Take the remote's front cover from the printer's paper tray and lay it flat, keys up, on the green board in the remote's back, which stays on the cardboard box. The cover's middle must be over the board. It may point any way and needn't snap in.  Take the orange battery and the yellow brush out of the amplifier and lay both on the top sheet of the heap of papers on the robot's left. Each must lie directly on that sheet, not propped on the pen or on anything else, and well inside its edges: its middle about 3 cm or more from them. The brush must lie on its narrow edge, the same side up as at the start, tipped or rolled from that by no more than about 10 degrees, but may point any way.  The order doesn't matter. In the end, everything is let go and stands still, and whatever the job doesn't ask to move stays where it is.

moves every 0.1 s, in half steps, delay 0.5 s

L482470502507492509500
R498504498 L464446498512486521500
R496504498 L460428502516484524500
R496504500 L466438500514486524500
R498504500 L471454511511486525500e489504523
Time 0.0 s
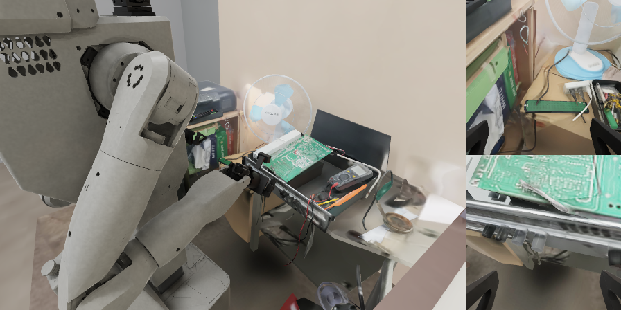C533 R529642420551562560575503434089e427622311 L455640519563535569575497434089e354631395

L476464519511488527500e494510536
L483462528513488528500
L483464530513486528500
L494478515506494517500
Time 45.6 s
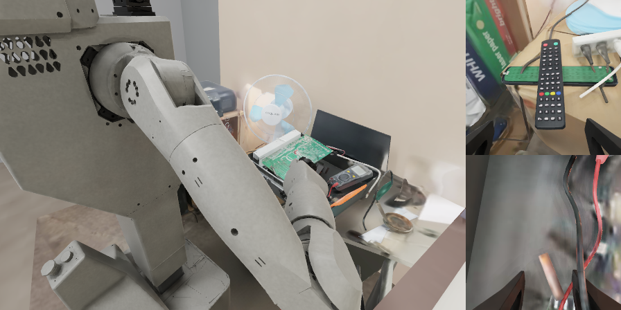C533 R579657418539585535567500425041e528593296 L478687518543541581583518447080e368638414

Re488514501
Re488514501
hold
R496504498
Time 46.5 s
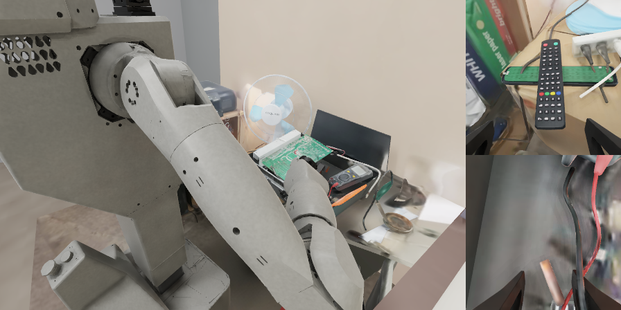C533 R579656418540584536566500425041e528594296 L478687518543541581583518447080e368638414

R500500500502500500495
R498500500500500500490
R502498500500500500490e508492501
R502498500500500500490e508492501
R504496500500500500490
R504496502500502500490
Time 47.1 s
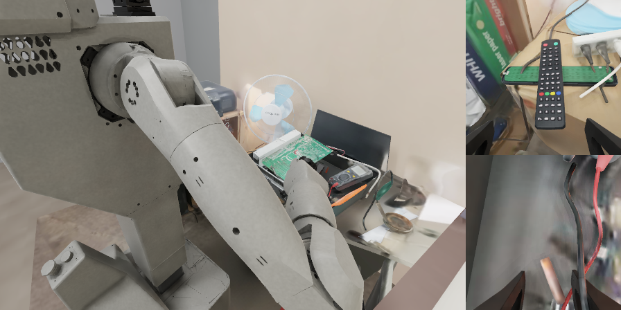C533 R578657418539585536567501426037e528594296 L478687518543541581583518447080e368638414

R502498502500502500490
R502496504502500500491
R502498502502500500493
R502498502500500500495
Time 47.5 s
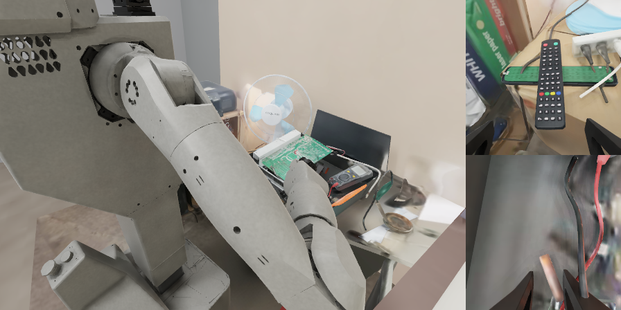C533 R578657418539585536567500426022e529593295 L478687518543541581583518447080e368638414

R500498502500500500495
R500498502500500500495
R502484502504500496495
R502470502507500495505
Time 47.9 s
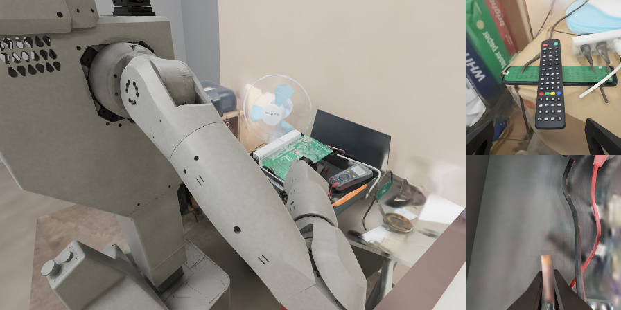C533 R579657418540585536567500425009e529593295 L478687518543541581583518447080e368638414

R502456500511506487500
R500450498514510481500
R487436507519508476500
R476422517521504474500
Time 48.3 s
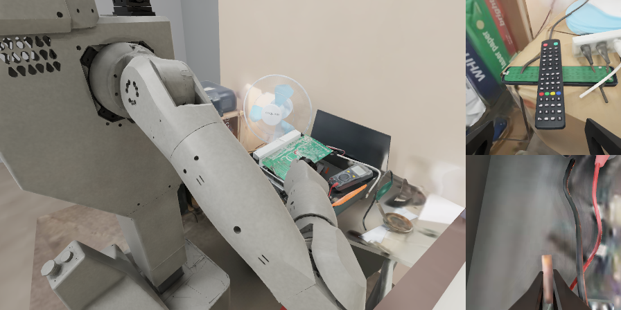C533 R579656418540584536566501425009e529592294 L478687518543541581583518447080e368638414

R467410527523500472500
R468404531523500470500e467522488
R460408536523498472500e460536498
R449416543525496477500
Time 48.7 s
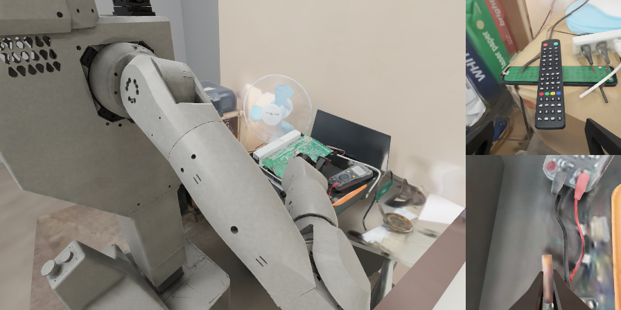C533 R580645419552574542562500422009e527590292 L478687518543541581583518447080e368638414

R439446546518488486500
R443462544509486491500e474540517
R451466545507486495500e470548521
R448474549508484499500
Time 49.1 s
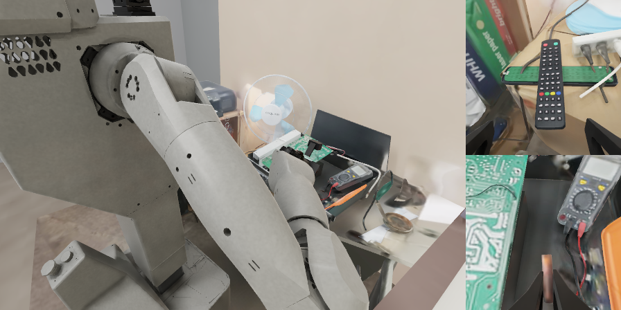C533 R575625425567553552562498422009e524591289 L478687518543541581583518447080e368638414

R440480550506480501500
R447482546502480498500e487532527
R448478549502482496500e481540530
R442482550504482500500
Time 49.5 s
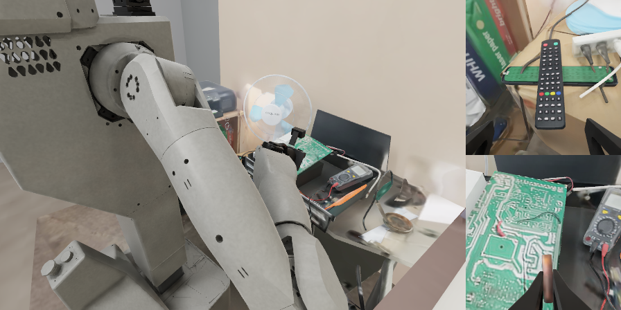C533 R561618434564544563570500429009e519598291 L478687518543541581583518447080e368638414

R438484550504480500500
R447478546504482498500e497528532
R450476549504482498500e492532537
R444480550504482500500
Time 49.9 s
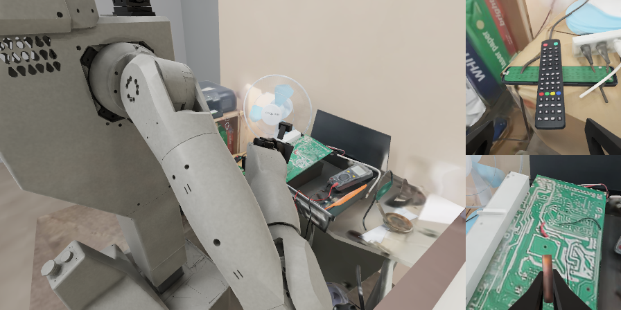C533 R550616443555543572579499439009e517604296 L478687518543541581583518447080e368638414

R440482550504480500500
R446478548504480498500
R446478548504480496500
R446478548502482496500
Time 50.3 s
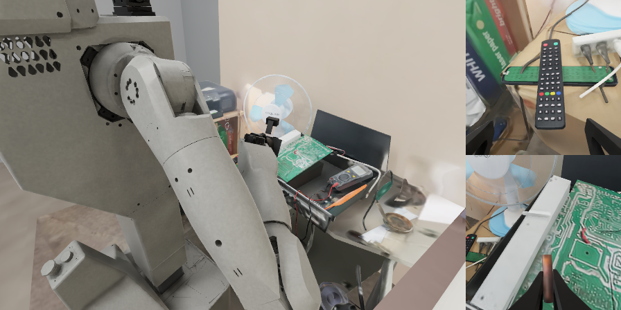C533 R538614452545542579587500451008e516609302 L478687518543541581583518447080e368638414

R442482548502482500500e505524549
R444480548504482500500
R443482542502482498500
R437488539498482498500
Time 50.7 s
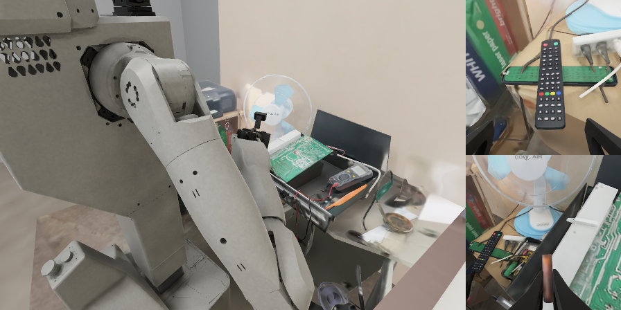C533 R527612460535542584592500462008e516613308 L478687518543541581583518447080e368638414

R438490537498484500500
R436490537498484500500
R436494533498486500500e515508550
R434496531498486500500e521504551
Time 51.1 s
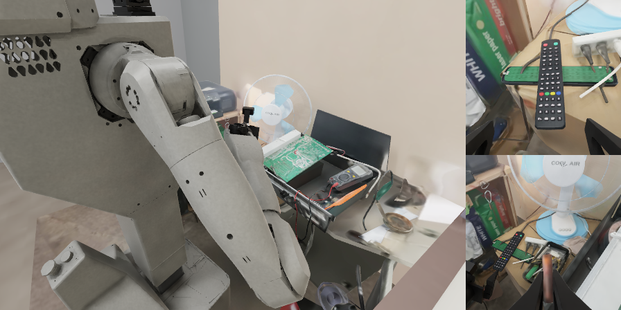C533 R513611468522542588597499476008e517617318 L478687518543541581583518447080e368638414

R438492531496484500500
R442492532496486498500
R436492533498486500500
R430496531496484502500e516504560
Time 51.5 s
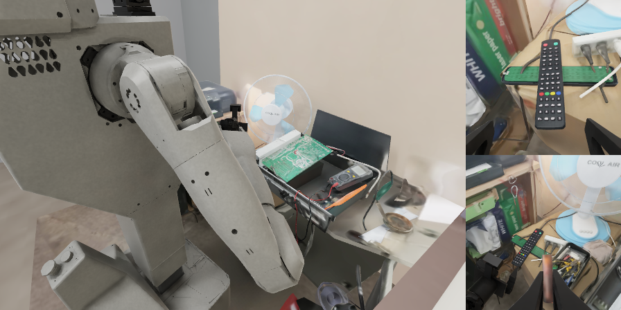C533 R500611474513545588599499486008e518620325 L478687518543541581583518447080e368638414

R432498533496484500500e525498565
R438490533496486498500
R446490534498488498500
R430492535498484502500e514498572
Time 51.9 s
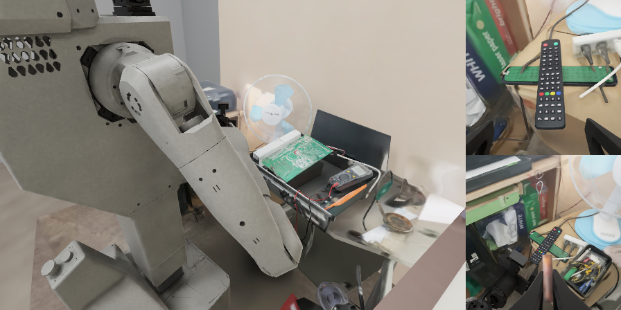C533 R485612479502549587600499498008e520622337 L478687518543541581583518447080e368638414

R424500530496484502500e524490573
R436494535496484498500
R447486541498486496500
R434490535496486500500
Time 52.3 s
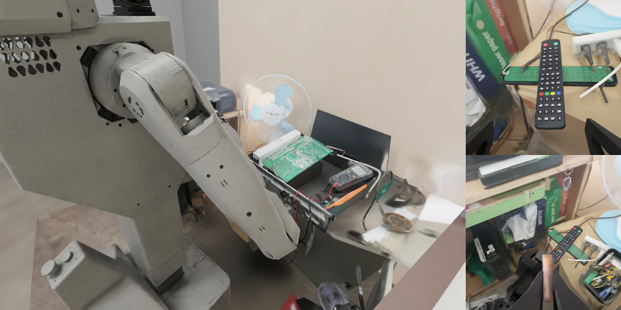C533 R475612484496551586600497506008e521623346 L478687518543541581583518447080e368638414

R423498528494484501500e507488579
R421500528494484501500e517478582
R430494533496484498500e517474586
R447484541499488494500
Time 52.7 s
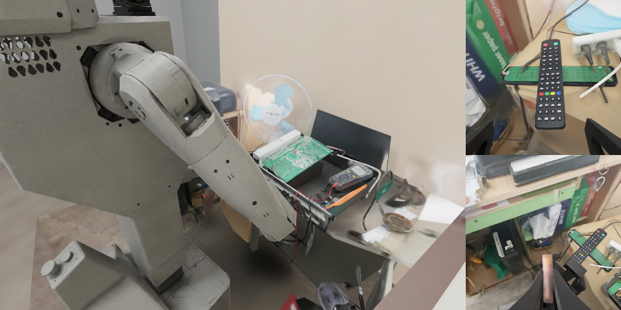C533 R461614490487555582598497517008e522622359 L478687518543541581583518447080e368638414

R432490531494486495500
R423500522490486497500
R417502519488486497500e503462597
R427496524489486493500e514446610
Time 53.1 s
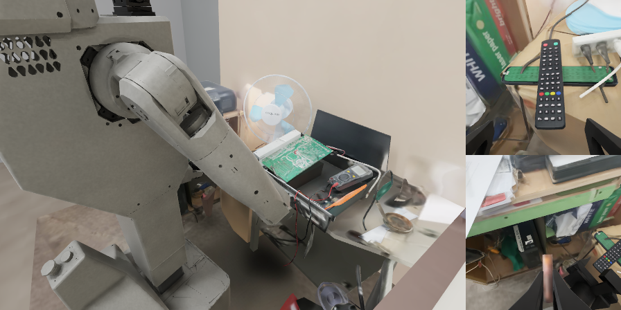C533 R445616495478561576596499529008e520622374 L478687518543541581583518447080e368638414

R438484533491488491500e510440614
R432486535491488491500
R423490526491486493500
R421496520489486493500e479446596
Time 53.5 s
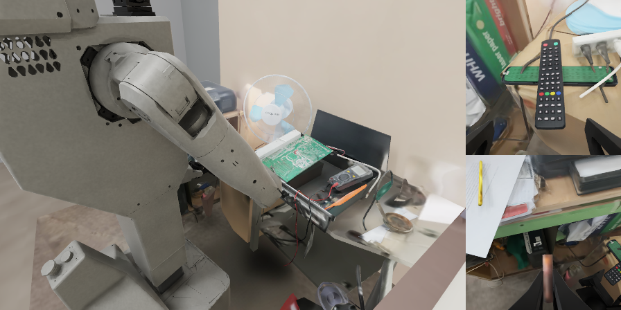C533 R429619496471568568592500539008e519617391 L478687518543541581583518447080e368638414

R422502516487486493500e481436599
R432490529491488491500
R438484531495490491500
R454492515496492496500e487444563
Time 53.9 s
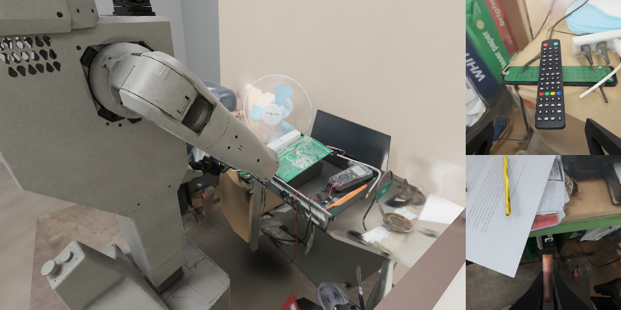C533 R419617502471573562590498544008e518609407 L478687518543541581583518447080e368638414

R457502505494492497500e494442556
R470498513494494495500
R477488524498496496500
R469492511496494498500e491444547
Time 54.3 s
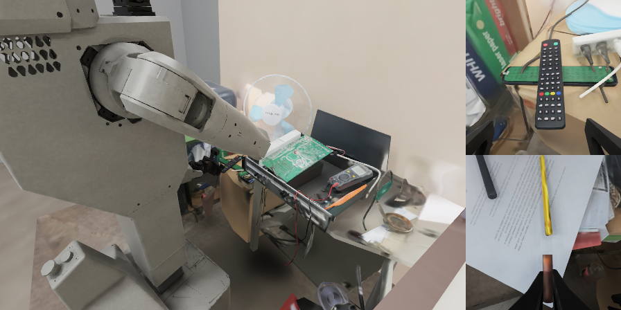C533 R403619505470580552585498553008e512600423 L478687518543541581583518447080e368638414

R472498503496496498500e501432548
R481496506498496496500e503428547
R488484519502498496500
R489492513498498498500
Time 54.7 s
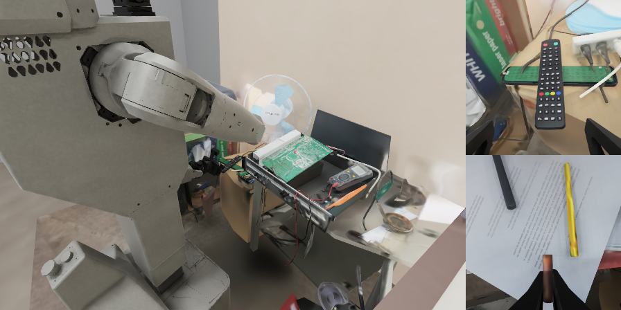C533 R398620507470583547583499556008e510591433 L478687518543541581583518447080e368638414

R483500504e499444532
R482502500496496500500e500430536
R493494505e503440528
R502480516
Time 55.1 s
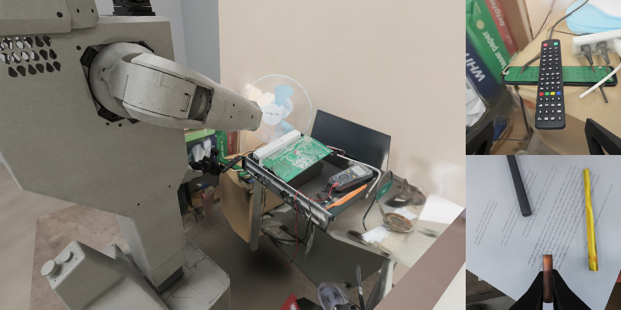C533 R394619507470584545581498558008e509583439 L478687518543541581583518447080e368638414

R503490508
R500504498
hold
hold
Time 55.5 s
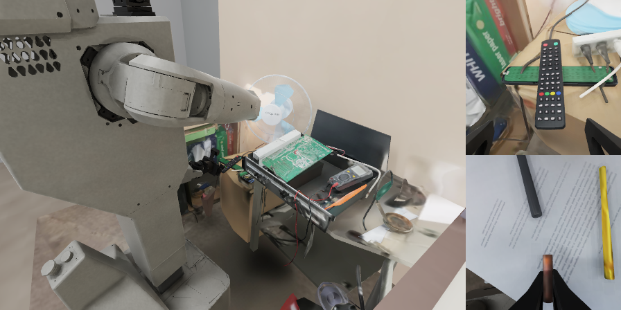C533 R391621506469586541580500560008e508577443 L478687518543541581583518447080e368638414

hold
hold
R500506502
R498512500
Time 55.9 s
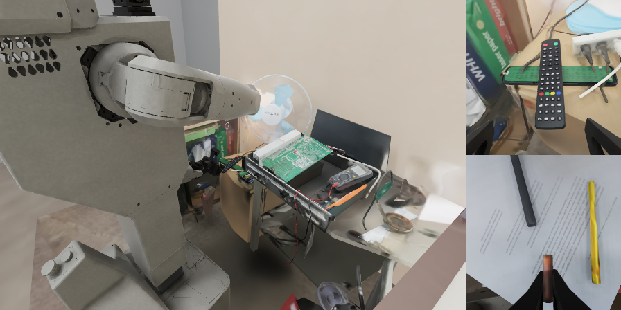C533 R391620507470585542580499560008e508573444 L478687518543541581583518447080e368638414

R498516500e501470512
R496518498e502466514
R500512500
R499500508
R500500500
R500500500
hold
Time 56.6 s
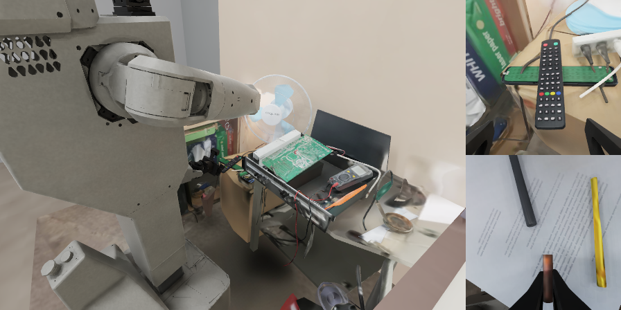C533 R391625506469586541580500560008e508573444 L478687518543541581583518447080e368638414

hold
hold
hold
hold
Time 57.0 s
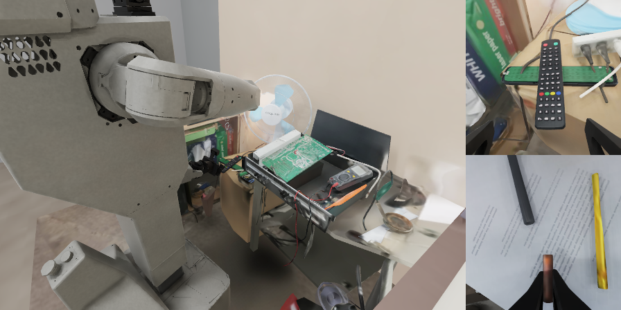C533 R391624507469585542580499559008e508570445 L478687518543541581583518447080e368638414

hold
R500506500
R500512498
R498512498
R498514498
R498514500
R498512498
R496512498
R496510498
